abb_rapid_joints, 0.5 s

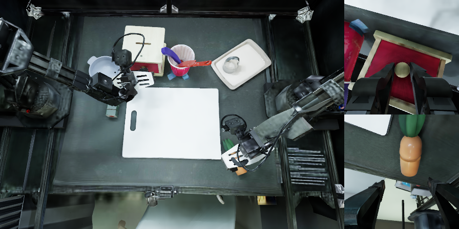R joints 34 -4 38 17 51 94, -219 -243 88, -25 -7 -97, 36 -93 -2, 59. L joints -6 15 36 72 55 -158, 123 95 57, 75 -25 -61, 3 94 -34, 19. Camera -240 -10 775, 26 -1 -97, 1 -100 1
T_ROB_R: MoveAbsJ [33.7,-3.6,37.7,16.9,50.8,93.9], vmax, fine, tool0;
T_ROB_R: g_MoveTo 58.7;
T_ROB_L: MoveAbsJ [-6.3,15.4,36.0,71.6,54.5,-157.9], vmax, fine, tool0;
T_ROB_L: g_MoveTo 19.0;

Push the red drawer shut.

T_ROB_R: MoveAbsJ [33.6,-2.5,38.5,17.5,50.6,93.4], vmax, fine, tool0;
T_ROB_R: g_MoveTo 59.2;
T_ROB_L: g_MoveTo 0.0;
